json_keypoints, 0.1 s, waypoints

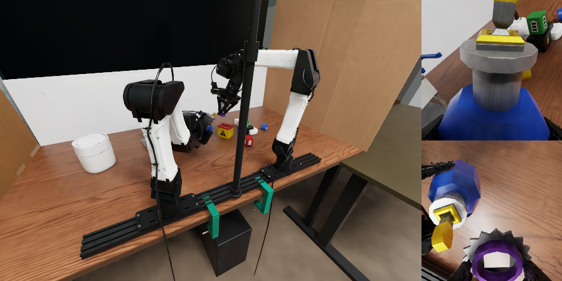R 264 -92 238, 14 30 -94, 38 -90 -22, 34. L 283 -13 159, 64 -74 -20, -75 -54 -39, 54. Camera -386 284 528, 77 -37 -51, -43 -90 0
{"right": {"points": [246.5, -127.7, 351.0, 253.4, -68.1, 243.7, 274.1, -116.3, 231.7]}, "left": {"points": [206.0, 76.0, 182.9, 255.3, -32.9, 144.3, 310.5, 7.0, 173.2]}}

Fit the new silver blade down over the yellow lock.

{"right": {"points": [234.5, -121.5, 394.6, 243.3, -56.5, 291.8, 271.2, -88.5, 283.1]}, "left": {"points": [205.5, 76.1, 182.4, 259.3, -29.2, 145.6, 305.2, 3.7, 169.8]}}
